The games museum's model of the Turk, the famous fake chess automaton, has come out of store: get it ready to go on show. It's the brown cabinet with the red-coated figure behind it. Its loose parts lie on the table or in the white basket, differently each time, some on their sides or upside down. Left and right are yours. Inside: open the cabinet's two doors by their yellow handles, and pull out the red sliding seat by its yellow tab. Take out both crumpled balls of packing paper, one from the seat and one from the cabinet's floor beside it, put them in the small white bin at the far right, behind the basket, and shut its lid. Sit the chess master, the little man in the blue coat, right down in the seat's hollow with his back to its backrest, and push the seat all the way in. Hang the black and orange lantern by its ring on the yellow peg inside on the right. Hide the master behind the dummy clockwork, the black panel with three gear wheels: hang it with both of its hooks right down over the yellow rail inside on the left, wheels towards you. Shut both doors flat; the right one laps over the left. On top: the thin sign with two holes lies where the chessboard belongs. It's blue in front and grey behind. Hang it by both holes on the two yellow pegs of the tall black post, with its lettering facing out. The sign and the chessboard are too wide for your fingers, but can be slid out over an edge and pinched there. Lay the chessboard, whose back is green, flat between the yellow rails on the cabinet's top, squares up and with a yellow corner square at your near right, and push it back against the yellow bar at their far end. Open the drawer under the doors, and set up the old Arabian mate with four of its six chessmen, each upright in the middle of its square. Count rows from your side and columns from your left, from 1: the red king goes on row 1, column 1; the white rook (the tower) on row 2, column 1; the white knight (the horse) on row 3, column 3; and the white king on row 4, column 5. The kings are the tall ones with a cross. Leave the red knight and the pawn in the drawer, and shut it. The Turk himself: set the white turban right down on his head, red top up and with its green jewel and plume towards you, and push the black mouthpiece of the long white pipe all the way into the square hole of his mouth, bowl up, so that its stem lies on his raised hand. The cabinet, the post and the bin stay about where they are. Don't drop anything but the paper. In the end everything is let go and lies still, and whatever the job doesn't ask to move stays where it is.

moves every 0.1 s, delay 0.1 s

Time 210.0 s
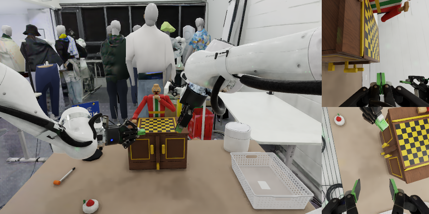C520 R515589432462590522524486596065e590522311 L478598450585516550517402501000e379522335

R489533508508532502480 L458490490504503521500
R487534509509531503488 L456488493505500523500
R488527506508525503485 L457488492507497523500
R493521506505518503495 L461491492507496522500
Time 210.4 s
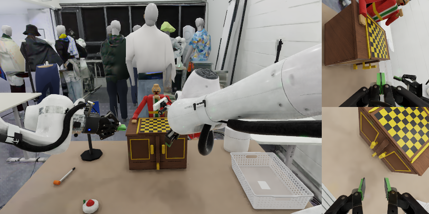C520 R509604434475585546564479574045e582524305 L460592447579537550546412492000e364526322

R494515507504516504492e482504501 L468494494506495519500
R493517506505516504500 L475494495504495516500
R490521505506516504500 L482496497503496511500
R491521506505515505500 L487497498502497508500
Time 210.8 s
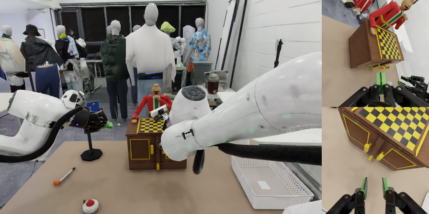C520 R505613436483580557583480552036e572527305 L446589445562551559569429489000e365528309

R491520507505515505500 L494498498501499503500
R490520507505516506500 L498499499
R484531510507523510500
R478542512509528514500
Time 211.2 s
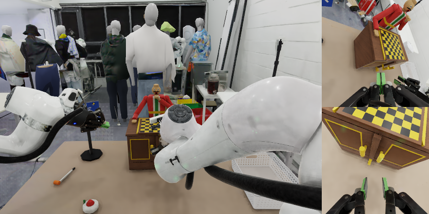C520 R502621439490575565594486531036e559533305 L445589445560553560571431489000e367528305

R483543517507520510500
R488534520504511506500
R492518518500505506500
R494514515500504504500
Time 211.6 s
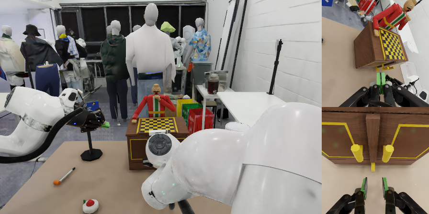C520 R497637446498569572600497505036e540547305 L445589445561553560571431489000e367528305

R495508504
R497502499
R499498499
R500498500
